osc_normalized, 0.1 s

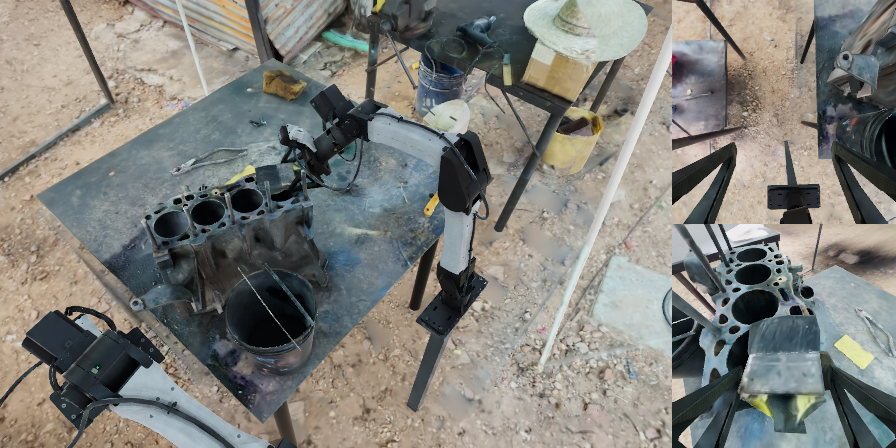R 429 -191 255, 44 67 -59, 83 -56 -2, 90. L 281 352 308, 47 0 -88, 0 -100 0, 98. Camera -174 332 1052, 41 -47 -78, -75 -66 0

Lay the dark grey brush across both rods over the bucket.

[0.001, 0.000, -0.004, 0.003, 0.000, -0.004, -0.76, 0.000, 0.000, 0.000, 0.000, 0.000, 0.000, -1.00]
